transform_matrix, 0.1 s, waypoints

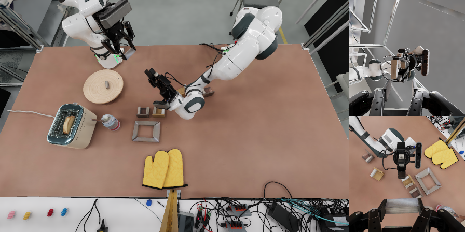R 364 -174 471, 24 30 -92, 85 -52 5, 62. L 410 -95 407, -34 -58 74, 38 64 67, 43. Camera 828 28 931, -35 -1 -94, 0 100 -1
right matrix: 0.468 0.850 0.242 0.364 0.797 -0.525 0.299 -0.174 0.381 0.053 -0.923 0.471; gripper: 0.062
left matrix: 0.861 0.379 -0.338 0.410 -0.508 0.641 -0.576 -0.095 -0.002 0.668 0.744 0.407; gripper: 0.043

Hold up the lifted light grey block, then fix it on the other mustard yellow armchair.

right matrix: 0.472 0.858 0.202 0.384 0.789 -0.514 0.337 -0.130 0.393 0.000 -0.920 0.459; gripper: 0.022
left matrix: 0.859 0.381 -0.341 0.409 -0.512 0.639 -0.574 -0.094 -0.001 0.668 0.744 0.406; gripper: 0.044
